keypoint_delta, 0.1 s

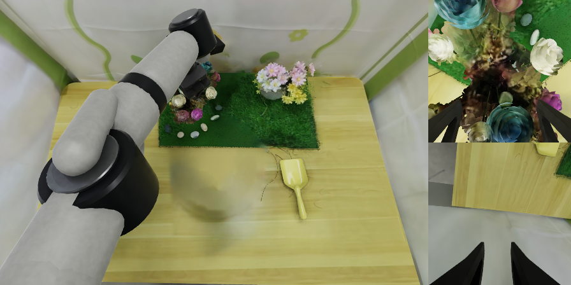R 365 369 -30, 0 99 15, -24 -14 96, 26. L -79 574 352, -1 100 2, 63 2 -78, 75. Camera 731, -1 95 33, 100 2 0

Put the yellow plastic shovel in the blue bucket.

R501500499498499504500501496 L500483499503499497498499504
